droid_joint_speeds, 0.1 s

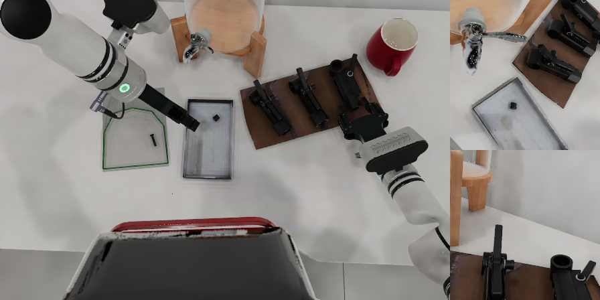R joints -6 112 -104 -54 156 22 -151, 425 -287 34, 87 17 -46, 29 -94 20, 43. L joints -58 -86 127 73 -92 -70 -3, 355 54 168, -3 -44 -90, -60 -71 36, 39. Camera 105 -15 796, 29 0 -96, -1 -100 0

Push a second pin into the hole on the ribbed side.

[-0.44, -0.38, -0.33, -0.87, -0.01, -0.34, 0.34, 0.29, 0.00, 0.00, 0.00, 0.00, 0.00, 0.00, 0.00, 0.35]
